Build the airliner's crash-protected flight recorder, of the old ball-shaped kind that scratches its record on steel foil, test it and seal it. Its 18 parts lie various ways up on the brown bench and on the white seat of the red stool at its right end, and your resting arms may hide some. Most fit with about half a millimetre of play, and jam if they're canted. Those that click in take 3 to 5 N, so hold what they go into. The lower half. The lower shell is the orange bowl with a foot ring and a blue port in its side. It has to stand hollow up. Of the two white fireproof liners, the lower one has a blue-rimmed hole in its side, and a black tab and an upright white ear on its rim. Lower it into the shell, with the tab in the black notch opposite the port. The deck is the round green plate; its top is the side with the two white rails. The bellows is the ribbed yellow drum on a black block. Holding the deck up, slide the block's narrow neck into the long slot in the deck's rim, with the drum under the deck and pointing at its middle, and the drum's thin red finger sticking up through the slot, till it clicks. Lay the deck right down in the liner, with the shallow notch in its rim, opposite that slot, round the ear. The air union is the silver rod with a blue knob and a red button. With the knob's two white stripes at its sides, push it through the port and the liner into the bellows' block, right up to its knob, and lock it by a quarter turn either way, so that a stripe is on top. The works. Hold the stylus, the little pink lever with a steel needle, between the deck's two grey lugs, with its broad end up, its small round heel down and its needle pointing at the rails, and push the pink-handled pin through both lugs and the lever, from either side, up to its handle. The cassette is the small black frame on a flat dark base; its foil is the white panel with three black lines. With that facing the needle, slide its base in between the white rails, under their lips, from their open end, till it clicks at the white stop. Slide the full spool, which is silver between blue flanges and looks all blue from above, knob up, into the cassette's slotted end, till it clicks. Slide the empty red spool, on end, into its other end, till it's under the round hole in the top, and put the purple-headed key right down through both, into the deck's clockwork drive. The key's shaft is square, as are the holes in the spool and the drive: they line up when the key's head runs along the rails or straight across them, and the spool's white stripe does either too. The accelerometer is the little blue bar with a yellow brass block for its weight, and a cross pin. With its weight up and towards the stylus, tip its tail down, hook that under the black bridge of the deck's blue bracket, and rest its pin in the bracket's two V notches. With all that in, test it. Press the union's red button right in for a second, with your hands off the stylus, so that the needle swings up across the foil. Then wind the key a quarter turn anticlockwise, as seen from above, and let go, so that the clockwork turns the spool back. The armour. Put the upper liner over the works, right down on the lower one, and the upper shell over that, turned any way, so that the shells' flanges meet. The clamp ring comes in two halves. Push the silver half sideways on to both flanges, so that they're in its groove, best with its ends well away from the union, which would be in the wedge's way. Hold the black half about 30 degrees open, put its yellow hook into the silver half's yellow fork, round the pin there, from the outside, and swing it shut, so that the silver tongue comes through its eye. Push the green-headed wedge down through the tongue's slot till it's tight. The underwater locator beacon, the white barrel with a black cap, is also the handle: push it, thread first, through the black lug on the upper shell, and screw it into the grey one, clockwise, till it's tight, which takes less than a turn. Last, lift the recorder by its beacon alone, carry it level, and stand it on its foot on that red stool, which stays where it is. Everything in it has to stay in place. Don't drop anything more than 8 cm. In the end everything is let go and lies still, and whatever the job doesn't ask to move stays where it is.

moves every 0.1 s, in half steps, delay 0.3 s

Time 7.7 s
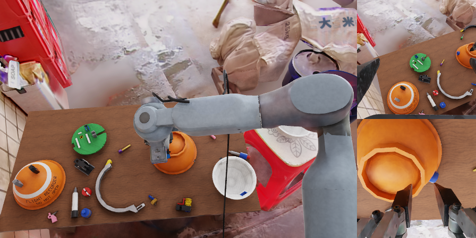C561 R483702339499595530400502491024e569599313 L392593287522561576596501471102e447538180

R497522508
R497520506
R499514506e501524504
R499512506e504526502
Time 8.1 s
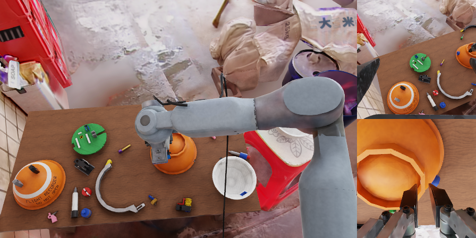C561 R483708341499596529401502490015e568602314 L392593287522561576596501471102e447538180

R499510504
R503508508
R503510508
R503508508
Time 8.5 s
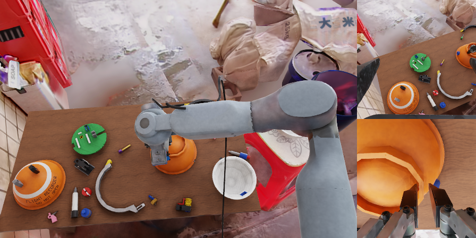C561 R482711341499596529401502489015e568606315 L392593287522561576596501471102e447538180

R503504506
R501500504e504510501
R501500504502500500484e504510501
R502500502500502500485
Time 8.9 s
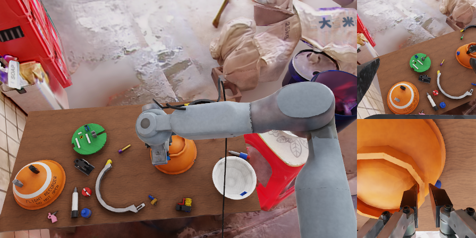C561 R482712342499596529401502489015e568607315 L392593287522561576596501471102e447538180

R503498504500502500493
R501498504502500500495
R502498502502500500495
R500498500500500500495
